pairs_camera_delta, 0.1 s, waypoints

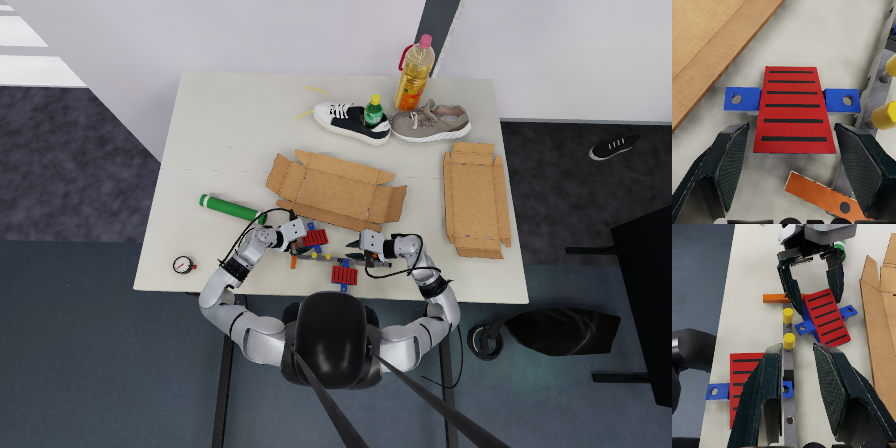R 36 71 903, -88 7 46, 10 -94 33, 20. L -91 45 1006, 66 3 75, 30 90 -30, 59. Camera 1000, 2 -33 -95

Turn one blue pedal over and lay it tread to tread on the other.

R: position x=+3 y=-2 z=-5 rotation rx=-0.2 ry=-0.4 rz=+0.1 grip=-1 | L: position x=+0 y=+0 z=+1 rotation rx=-0.5 ry=-0.3 rz=-0.5 grip=-40
